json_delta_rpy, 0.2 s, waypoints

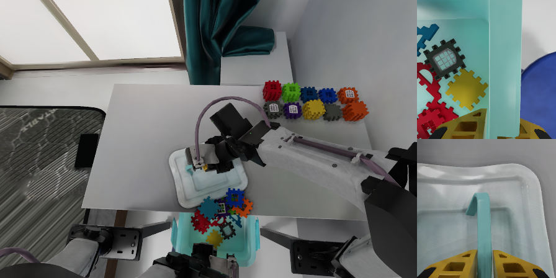R 237 43 46, -13 60 -79, 94 32 9, 11. L -34 2 -72, 5 -38 -92, -100 -2 -5, 3. Camera 95 5 613, 36 5 -93, 6 -100 -3

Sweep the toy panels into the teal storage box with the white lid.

{"right": {"position": {"x": -10.4, "y": -19.3, "z": 0.7}, "rotation": {"roll": 0.1, "pitch": -1.2, "yaw": -8.6}, "grip": 0.00}, "left": {"position": {"x": 2.3, "y": -27.1, "z": -7.2}, "rotation": {"roll": 1.7, "pitch": -0.1, "yaw": 0.2}, "grip": 0.00}}
